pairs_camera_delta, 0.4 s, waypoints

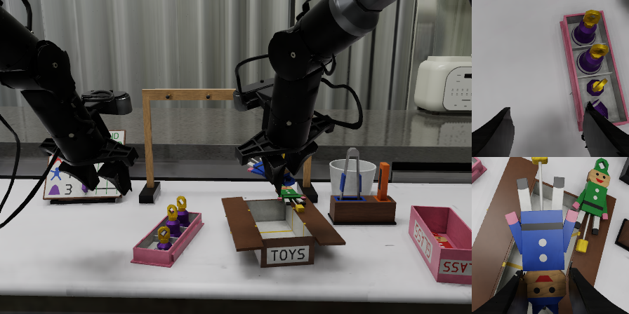R 67 23 666, -5 70 71, 87 -32 38, 30. L -194 41 664, 21 70 68, 92 9 -38, 50. Camera 323, 0 -97 -25

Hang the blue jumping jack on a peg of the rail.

R: position x=-5 y=-42 z=+9 rotation rx=+10.2 ry=-18.1 rz=-25.2 grip=-11 | L: grip=+1
